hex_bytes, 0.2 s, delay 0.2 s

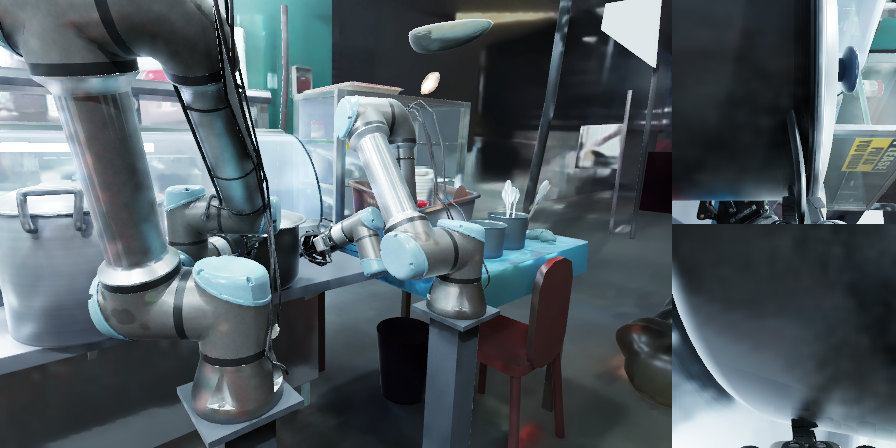R -115 358 1236, -73 50 47, -40 -87 30, 0. L -206 235 991, 32 1 95, 1 -100 1, 9. Camera 429, 0 20 98, 100 0 0

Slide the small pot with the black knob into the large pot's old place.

88B819831800800800FFF8507FF78C800800800FFF
